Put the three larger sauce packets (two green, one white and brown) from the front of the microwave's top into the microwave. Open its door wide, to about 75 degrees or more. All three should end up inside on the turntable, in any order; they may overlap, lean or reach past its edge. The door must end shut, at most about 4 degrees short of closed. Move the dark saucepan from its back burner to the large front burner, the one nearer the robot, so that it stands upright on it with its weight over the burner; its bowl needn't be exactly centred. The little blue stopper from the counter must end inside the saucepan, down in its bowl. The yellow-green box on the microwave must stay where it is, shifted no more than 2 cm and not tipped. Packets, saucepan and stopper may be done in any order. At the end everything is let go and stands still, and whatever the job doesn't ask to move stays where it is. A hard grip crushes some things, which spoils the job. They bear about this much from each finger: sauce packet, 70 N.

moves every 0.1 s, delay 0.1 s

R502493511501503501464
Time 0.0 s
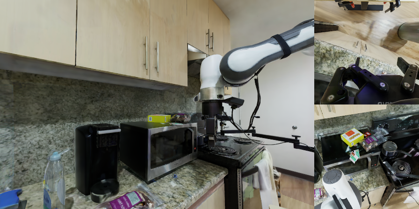C498 R552538374499600496454496411089e659454320

R503486522502506503464
R506477535504509505467
R508474540505511505477
R508471546505512505487
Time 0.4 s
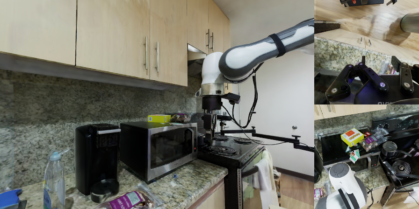C498 R554527390492600503441497419054e658454319

R508470548505512505500
R508471550506513505500
R508472550507514504500
R508473551507514504500
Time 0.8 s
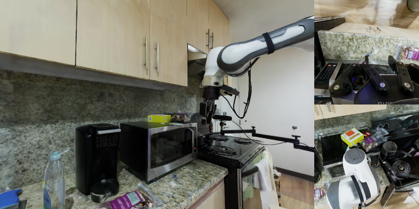C498 R558515412485598514426499433052e656453319

R508474552507513504500
R510477554507513504500
R511479554507514504500
R511482554507514503500
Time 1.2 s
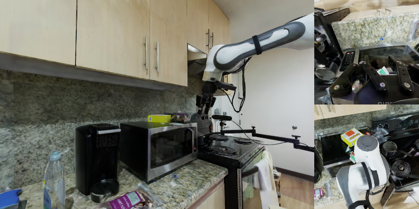C498 R562506432483595526415499448052e650451322

R511483554508514503500
R512486555508515502500
R513487556508515502500
R511491549507512502500
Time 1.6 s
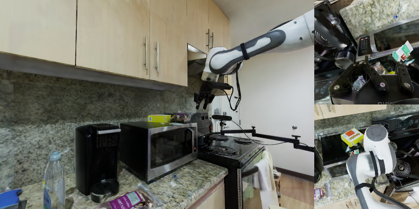C498 R567499455487591540405500468052e643450328

R510493543507510502500
R508495530505508501500
R506496524504506500500
R502498511502503500500
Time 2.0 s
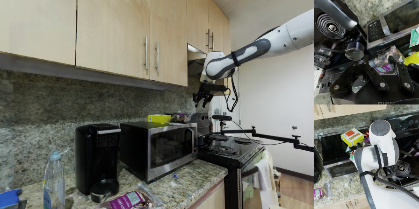C498 R570497469490587548402500480052e638449333

R501499504
hold
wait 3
R505507510500497499500
R511514521500494499500
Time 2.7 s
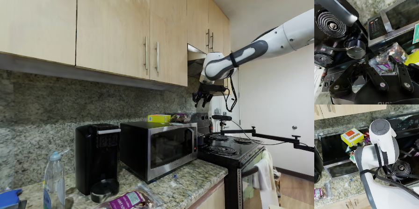C498 R572498472490587549402502478052e636449337

R517523538500490500500
R519526544501488500500
R521527548501487500500
R521528548501485500500
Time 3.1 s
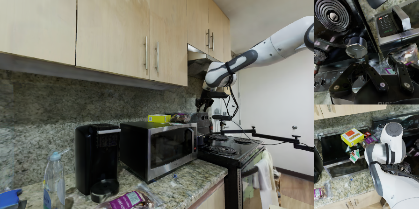C498 R580508488484586548407503464052e632450345

R521528550501485501500
R522529552501486501500
R521529551501485500500
R521528550501484500500
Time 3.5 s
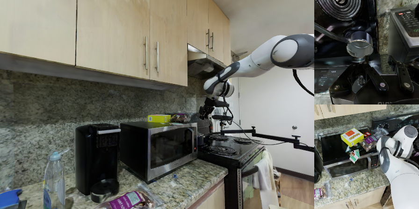C498 R589522508474586544417504444052e625456362

R521528547501481500500
R520529545502480501500
R517529541502478501500
R515529538502476501500
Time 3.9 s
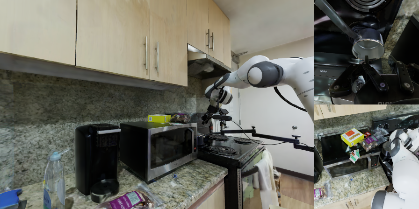C498 R599537528461585536441507420052e623470385

R511527531502475501500
R511526528502475501500
R508522521502478501500
R505518517502480502500
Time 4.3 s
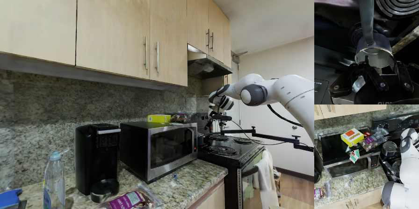C498 R603548538450584522472508404052e629489402

R504512512502485502500
R503509509501489501500
R500503505501494500500
R499500502
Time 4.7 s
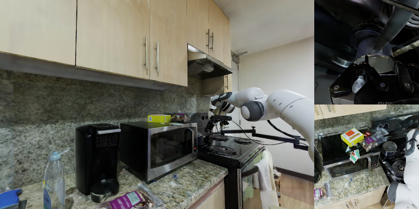C498 R605552541447583516485509402052e634501409

hold
hold
hold
hold
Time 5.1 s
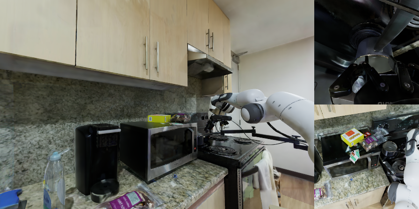C498 R604552541447583516484509402052e634503410

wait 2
R499511500500499500500
R498521500500498500500
R496531502500498500500
R495532503500498500500
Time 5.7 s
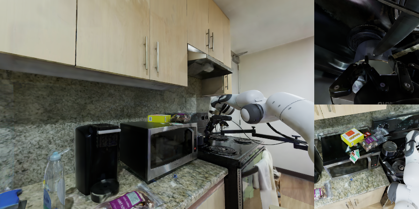C498 R603561541447583515487509401052e634506411

R495524502500498500460
R496517503500499500460
R498507502500500500460
R499502501500500500461e499499500
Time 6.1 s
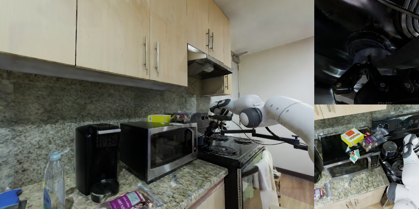C498 R602567541446583514488509401031e633509412

R500500500500500500470
R500500500500500500471
R500491500500500500471
R500482500500500500471
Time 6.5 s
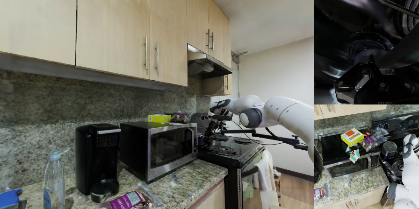C498 R602566541447584514489509401029e634510412

R499477500
R499477500
R499489500
R499495501e499497499
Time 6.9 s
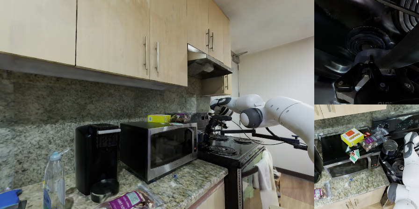C498 R602560541447584514489509401029e634510412

R499498501e499496499
R499496501e499495499
R499495501e498494498
R498495500
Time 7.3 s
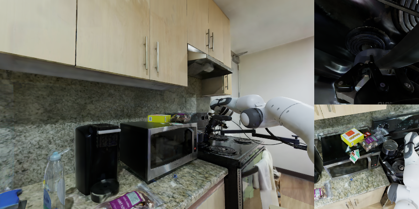C498 R602560541447584514489509401029e634510412

R499497500e498495499
hold
hold
hold
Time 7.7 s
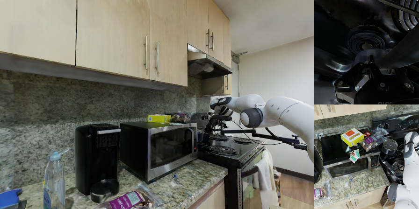C498 R602560541446583514489509401029e634507411

hold
R510500491500499500490
R518500482500497501490
R529499471500496501490
R532499467501494501490
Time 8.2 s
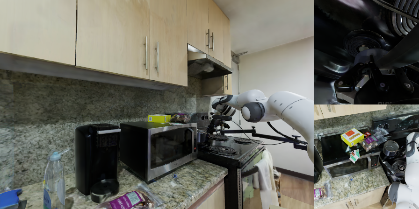C498 R609559535445583512492509401029e636498408

R535501465501494500490
R536502464500494501490
R539502466500495501490
R541502467500495500490
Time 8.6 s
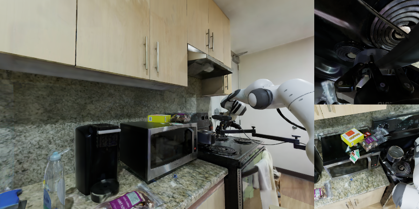C498 R625560521444583507501510400029e640485400

R538502473500495500490
R532501475499495500490
R524508482499497500490
R520514486500498500490
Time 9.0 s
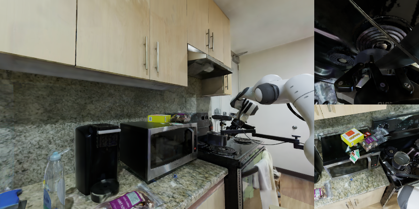C498 R641561511444583504507509401029e645481397

R508517493
R502516498
R498508501500500500523
R499502500500500500523
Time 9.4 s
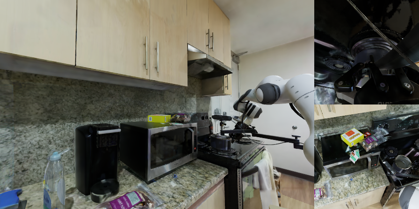C498 R643567509443582504508510401029e646480397

R500499499500499500523
R501502498499499499515
R501505499499500499506
R501505500
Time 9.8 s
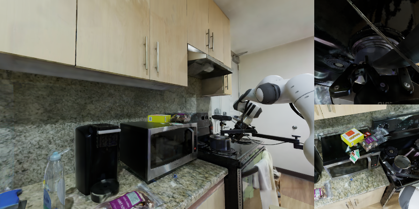C498 R643566509443582504508510401052e646480397

R500503500
hold
R504487499
R508473499
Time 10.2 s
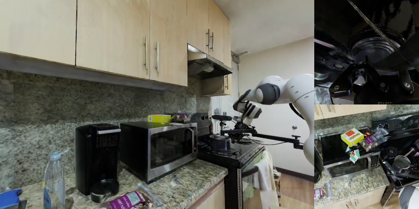C498 R643566509444583504508510401052e646480396

R509455497
R507448496499502500500
R491450495498506499500
R477453493498509499500
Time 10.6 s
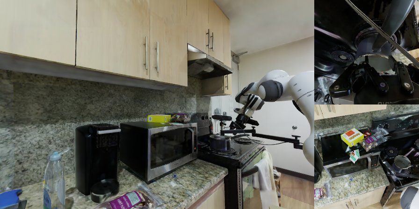C498 R643542508444583506502508400052e644473390

R463458491498511499500
R459461490498514499500
R457463489497514499500
R457463489497514498500
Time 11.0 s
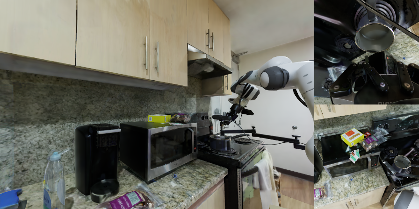C498 R625524504447584514482505402052e638463378

R457463489497515499500
R456465487498515499500
R453470482498514499500
R451473480498515499500
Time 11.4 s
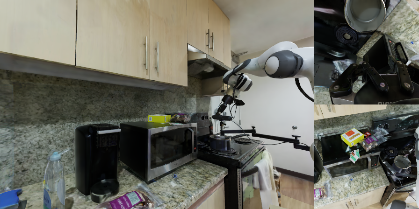C498 R608510499451585521464502407052e633456365

R450479476499515500492
R451484474499514500492
R451491469499513500494
R450494468500513499500
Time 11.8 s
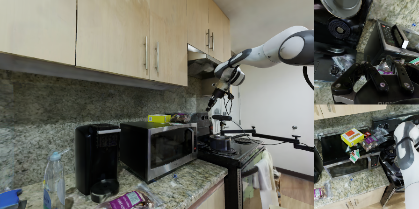C498 R586502488456585528446500416044e632451350

R451498465501513499500
R451501464501512500500
R453502464500512500500
R453502465500512500500
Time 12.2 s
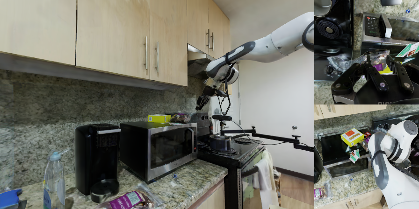C498 R564502472462585536431500427044e631449337

R451501464501512500500
R452501464501512500500
R459501469500511499500
R464500474500510499500
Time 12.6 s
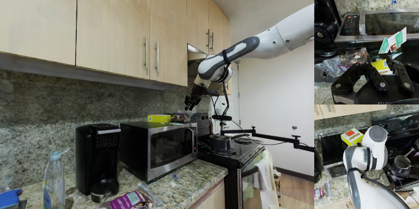C498 R543502456468585542420500440044e630449329

R475501483500508500500
R481501486500506500500
R493500495
hold
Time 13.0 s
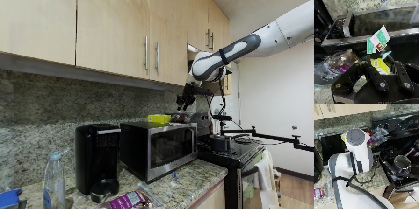C498 R535502450472585545415500447044e628450327

R503500501
hold
hold
hold
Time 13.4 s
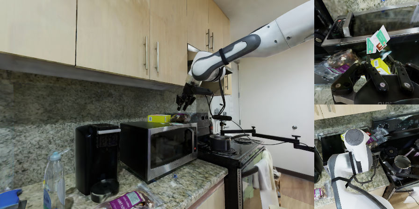C498 R535502451472585545415500447044e628450328

hold
R497506506498495498460
R493513513496491497460
R488520523494487497460
R486523526494485496470
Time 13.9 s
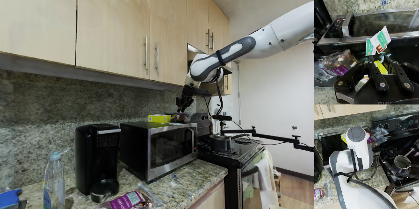C498 R533507455471588537423501437021e625450336

R486523524493485495479
R487521524494485494489
R489520521495488495500
R491521517496491496500
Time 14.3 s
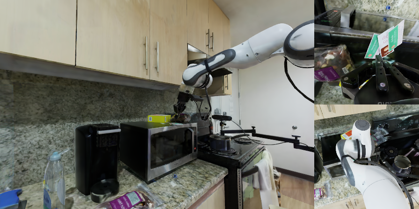C498 R527519465472593522439500421000e620453353

R495519508498495497500
R498517503
R496509500501504500500
R492503499501508500500
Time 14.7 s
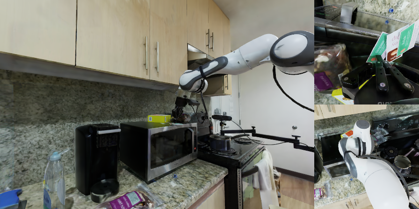C498 R526523467473594521440500420000e618455358

R490503497500510499500
R489503498500510500500
R489503500500510500500
R490503500500510500500
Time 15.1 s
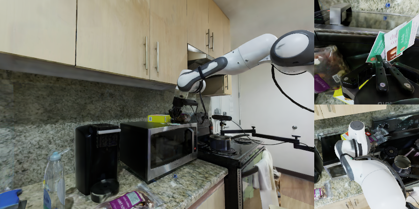C498 R522523465476594524429500430000e616455358

R490503500500510499500
R490503499500510499500
R489503499500510499500
R489503499500510500500
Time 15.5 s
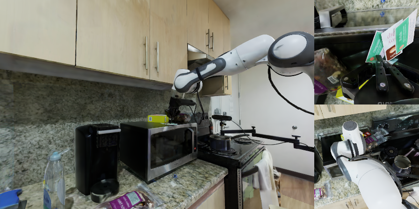C498 R517523464481594528418500443000e614456359

R490503499500510500500
R490503499500510499500
R489503499500511499500
R489503499500511499500
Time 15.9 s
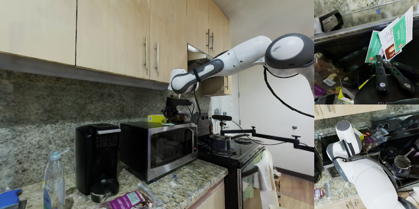C498 R513523463485594530411500455000e612457361

R490503499500510500500
R490503499500510500500
R489503499500510500500
R489503499500510499500
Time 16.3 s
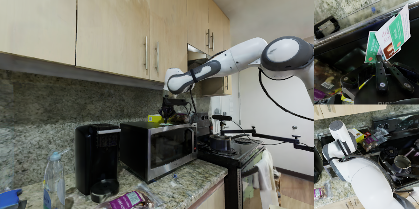C498 R509523462489594533405500469000e608459362

R489503499500510499500
R489503499500510499500
R489503499500509500500
R490503500500509500500
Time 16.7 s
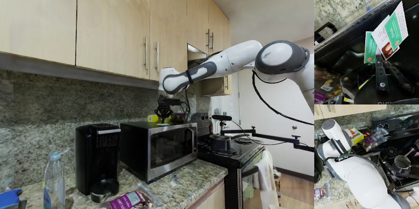C498 R505523461494594534402500483000e605461364

R497491499501504500500
R502478497501499499500
R514475490504493500540
R521482482505489501540
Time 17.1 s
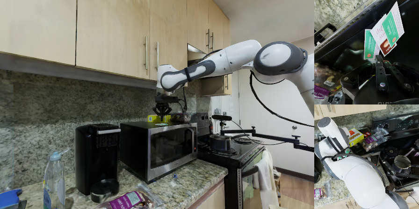C498 R506515460495593536402502482003e607460360

R527490477507486503540
R529489477508485503534
R523490481506488503524
R516495485504491502515
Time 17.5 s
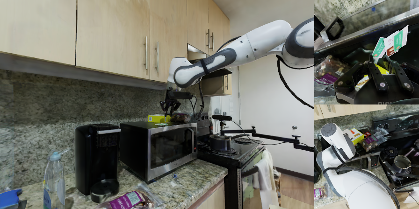C498 R517510450483589543407501462040e618452347

R506499495502495501506
R502501500
hold
hold
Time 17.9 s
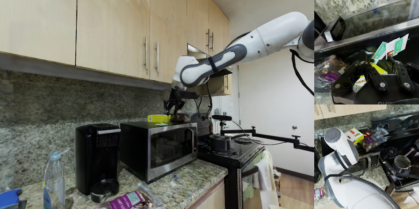C498 R519510449481588544409501459046e622450341

hold
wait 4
R512505502
R524510504500501500500
R540515506501502501500
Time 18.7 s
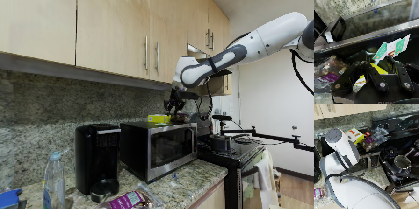C498 R523512450481588544409501459046e624450339

R546517505501502501500
R552521506501502501500
R553522507501502501500
R548525508
